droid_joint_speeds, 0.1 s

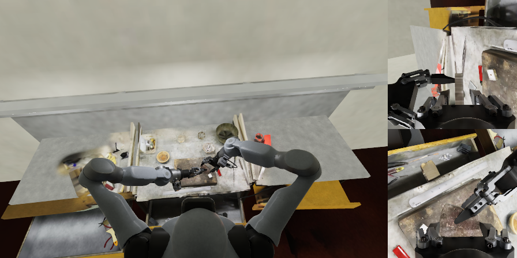R joints -121 -52 72 100 18 25 -36, 459 -61 163, 2 51 -86, 38 79 48, 71. L joints 132 51 -65 -113 14 4 -18, 446 -54 160, 32 -83 -47, 2 50 -87, 37. Camera -89 4 1258, 63 0 -78, -3 -100 -2

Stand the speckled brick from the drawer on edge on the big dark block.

[0.00, 0.00, 0.00, 0.00, 0.00, 0.00, 0.00, 0.36, 0.00, 0.00, 0.00, 0.00, 0.00, 0.00, 0.00, 1.00]
